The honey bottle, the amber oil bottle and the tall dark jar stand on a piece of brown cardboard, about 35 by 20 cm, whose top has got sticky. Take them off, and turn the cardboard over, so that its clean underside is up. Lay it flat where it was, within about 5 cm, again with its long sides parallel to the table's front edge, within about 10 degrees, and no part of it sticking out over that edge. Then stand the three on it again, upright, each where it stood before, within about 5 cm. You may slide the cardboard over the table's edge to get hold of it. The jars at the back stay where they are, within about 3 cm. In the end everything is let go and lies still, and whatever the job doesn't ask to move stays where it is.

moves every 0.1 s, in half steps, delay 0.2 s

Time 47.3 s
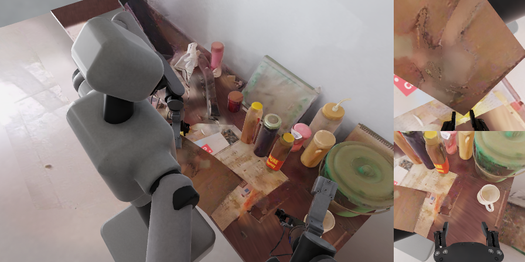C554 R572684306525583550586505449070e490653236 L484736415504600508400503501030e431634463

L486464512458500462500
L481466508457500461500
L474470500457500461500
L468476498458500462500
L465482493458502462500
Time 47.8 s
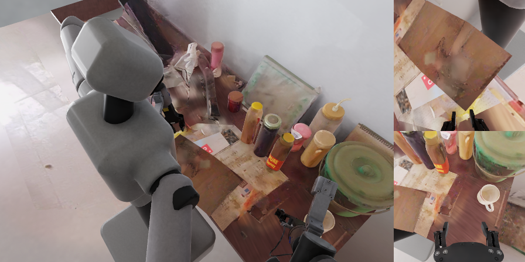C554 R572684306525583550586505449070e490653236 L482727414535589471407537501030e389636456

L462486493457502464500
L459488491457502464500
L459492488457502464500e513490513
L444494474478504460500e502484501
L427498457498506458500
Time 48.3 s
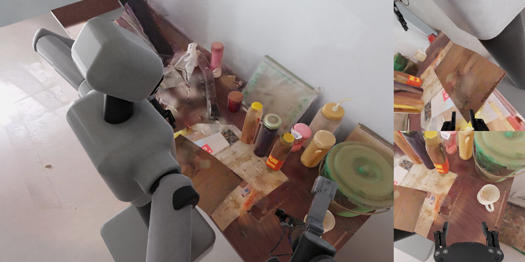C554 R572684306525583550586505449070e490653236 L475719410561551440428567484030e371638443

L424492448507502452500
L425496446515498448500
L434510448515498448500e529500531
L442524451517500450500e579524575
L453564443511502460500
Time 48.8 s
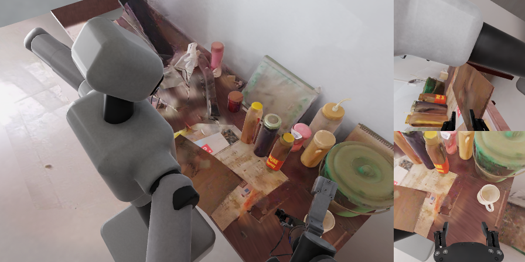C554 R572684306525583550586505449070e490653236 L459717399576522439466594491030e371638442

L468594447505496468500
L480588454502502481500
L489568466499504492500e537590488
L499536489e500542484
L498514496
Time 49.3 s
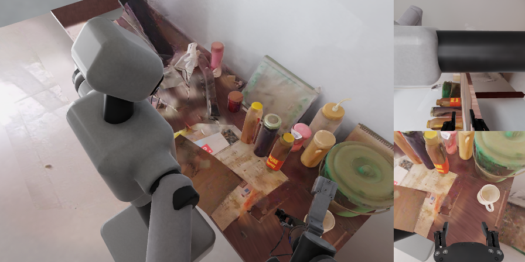C554 R572684306525583550586505449070e490653236 L453732390582501443498600500030e396657457

hold
hold
hold
L521500486
L542500472
L552496467
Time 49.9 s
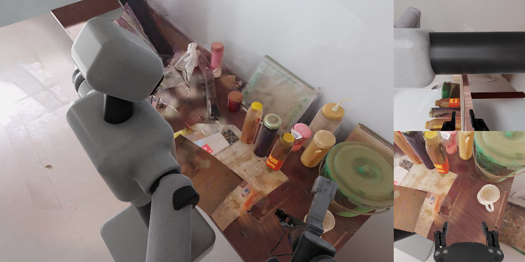C554 R572684306525583550586505449070e490653236 L453735388582501443499600500030e396662455

L550496468e493516489
L530496481500500497471e480510487
L510496497498498499470
L499500502502500501483
hold
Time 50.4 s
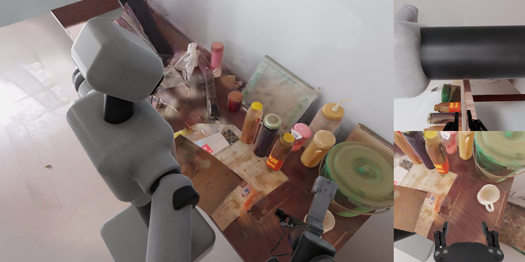C554 R572684306525583550586505449070e490653236 L462735381582500442500600499010e397665454

L502498501
hold
Le489502494
L503500500e489502494
L502478501
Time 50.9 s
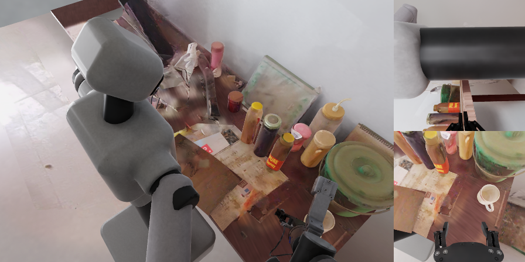C554 R572684306525583550586505449070e490653236 L462735381582500442500600500002e396664453

L502456501
L526426505496502502499
L548408507495504506499
L578416508491510508499
L599434510490512510499
